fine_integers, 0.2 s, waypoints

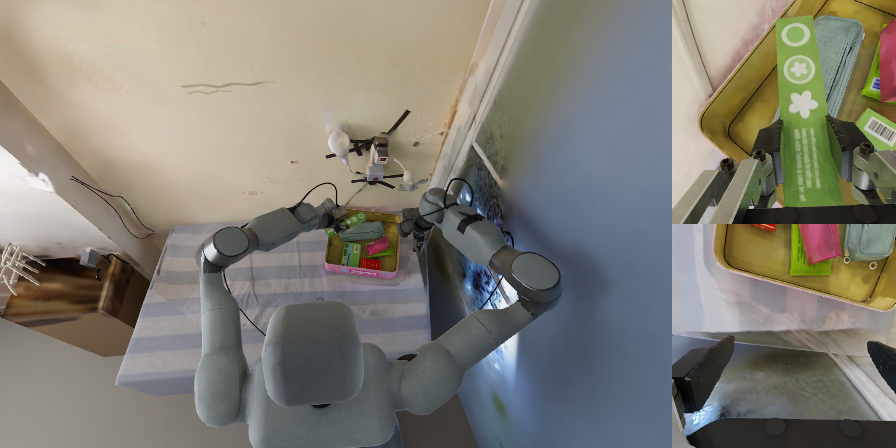R 532 -352 193, 21 1 -98, 98 3 21, 100. L 663 -118 110, 33 -50 -80, -88 -46 -8, 28. Camera -108 -35 1357, 53 -3 -85, -8 -100 -1
53156,-35208,19289,20785,21479,2261,9987,66292,-11829,11003,23397,-14655,8345,2779

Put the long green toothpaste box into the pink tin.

53163,-35205,19295,20789,21472,2266,10036,67070,-14195,10378,22216,-15901,9201,0
